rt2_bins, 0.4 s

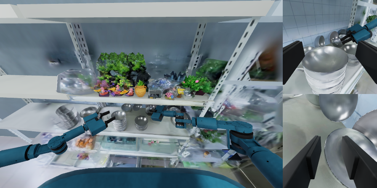R 649 -78 74, 55 65 -53, 83 -51 24, 27. L 483 224 220, 71 -69 -14, -70 -72 1, 71. Base. Camera 58 1 715, 81 0 -58, 1 -100 0

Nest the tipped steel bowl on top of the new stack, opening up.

0 137 133 116 140 147 110 161 128 128 128 128 128 128 0 128 128 128
